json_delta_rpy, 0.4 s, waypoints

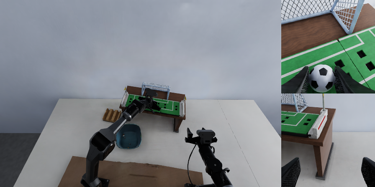R 282 -269 271, 93 7 -35, 8 -100 0, 80. L 485 -24 252, 65 -41 -64, -54 -84 -1, 34. Camera -93 33 987, 66 4 -75, 7 -100 1

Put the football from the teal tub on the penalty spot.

{"right": {"position": {"x": 0.4, "y": -0.9, "z": 2.9}, "rotation": {"roll": 0.1, "pitch": -0.6, "yaw": -0.4}, "grip": 0.81}, "left": {"position": {"x": 1.7, "y": 2.1, "z": -4.4}, "rotation": {"roll": 0.2, "pitch": 0.2, "yaw": 0.1}, "grip": 0.57}}
